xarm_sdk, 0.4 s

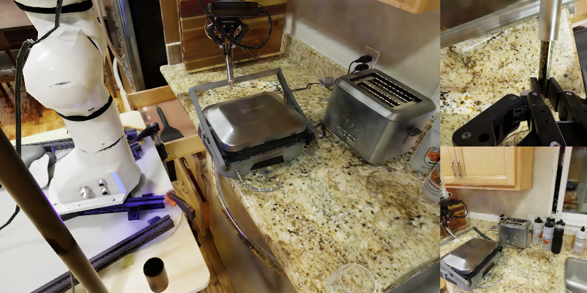R 438 240 258, 1 4 -100, -93 37 1, 12. Camera 38 -569 664, 31 67 -68, 91 -42 0
arm.set_servo_cartesian([437.9, 240.1, 257.5, 179.4, 2.2, -111.5])
arm.set_gripper_position(122)

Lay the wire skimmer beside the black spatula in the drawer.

arm.set_servo_cartesian([289.6, 393.4, 266.0, 179.6, 0.1, -99.4])
arm.set_gripper_position(6)
